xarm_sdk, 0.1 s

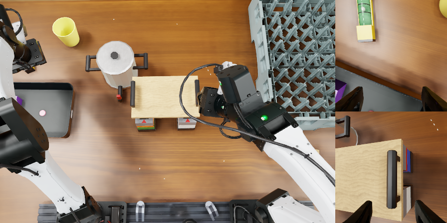R 296 -79 191, 50 34 -80, 1 -92 -38, 44. L 441 434 134, 27 13 -95, 36 -93 -3, 57. Camera 33 24 898, 30 0 -95, -1 -100 -1
right.set_servo_cartesian([295.7, -78.9, 191.0, -154.3, -27.7, -12.2])
right.set_gripper_position(398)
left.set_servo_cartesian([441.2, 434.1, 133.7, -178.5, -17.5, 20.5])
left.set_gripper_position(517)

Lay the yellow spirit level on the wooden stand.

right.set_servo_cartesian([295.6, -79.0, 191.0, -154.2, -27.7, -12.3])
right.set_gripper_position(405)
left.set_servo_cartesian([466.9, 485.2, 102.1, -179.0, -17.3, 22.8])
left.set_gripper_position(525)
